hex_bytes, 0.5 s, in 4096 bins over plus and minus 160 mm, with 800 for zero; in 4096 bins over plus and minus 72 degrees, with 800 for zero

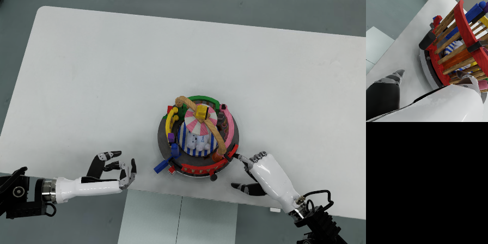R 124 750 88, -86 49 14, -17 -53 83, 79, tips -26 117 207, -28 206 207, -39 127 163, -60 130 156, -82 134 150. L -152 680 116, 39 49 78, 86 11 -50, 30, tips 28 114 189, 30 180 200, 37 127 148, 58 132 142, 80 136 135. Camera 773, -1 96 29, 100 1 0

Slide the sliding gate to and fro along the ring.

7A08657A585581581018F8008008008008008008008008008008008008008008008008008008008008009E1800800800800800800800800800800800800800800800
